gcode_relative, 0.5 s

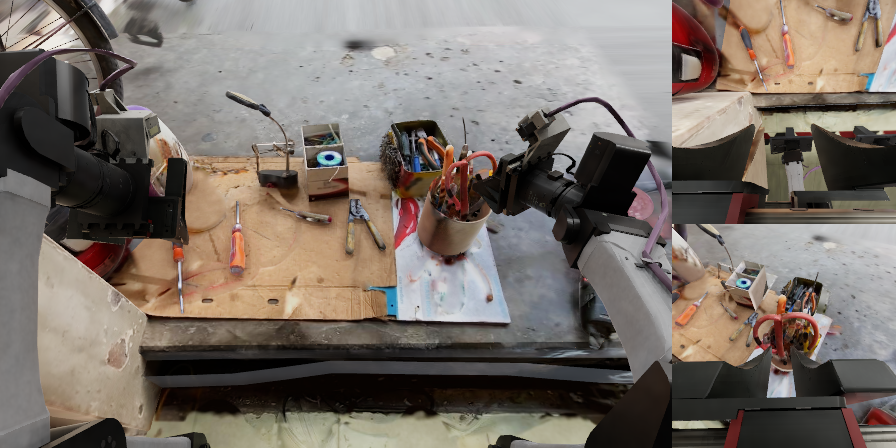R 431 -242 230, 83 47 -30, 49 -87 -2, 29. L 273 269 299, 46 -1 -89, -1 -100 1, 87. Camera -8 3 700, 59 3 -80, 1 -100 -2

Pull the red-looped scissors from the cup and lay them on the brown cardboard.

T1 G91 G1 X5.8 Y3.2 Z-2.1 A0.0 B0.2 C0.0 S30.0
